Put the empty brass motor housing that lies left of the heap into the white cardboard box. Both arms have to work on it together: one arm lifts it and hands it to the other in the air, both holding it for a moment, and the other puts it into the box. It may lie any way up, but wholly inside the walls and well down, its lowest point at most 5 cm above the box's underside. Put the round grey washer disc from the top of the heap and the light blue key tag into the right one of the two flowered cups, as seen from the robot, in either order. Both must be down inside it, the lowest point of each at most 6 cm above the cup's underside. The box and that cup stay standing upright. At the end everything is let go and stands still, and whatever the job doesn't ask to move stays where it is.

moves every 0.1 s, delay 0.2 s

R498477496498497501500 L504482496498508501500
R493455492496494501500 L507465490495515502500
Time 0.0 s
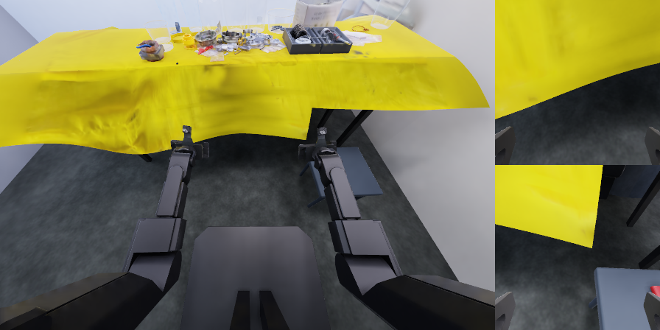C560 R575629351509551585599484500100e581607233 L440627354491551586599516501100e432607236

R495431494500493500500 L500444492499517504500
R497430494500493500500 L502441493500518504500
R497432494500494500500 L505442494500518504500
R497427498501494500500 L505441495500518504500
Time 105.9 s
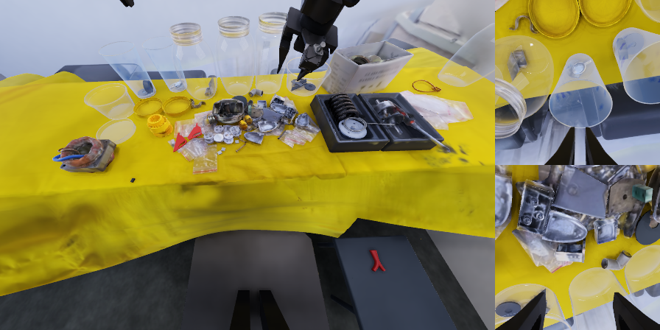C560 R525548341479596521404476517052e595481297 L436521361502599512401500516008e407469281

done
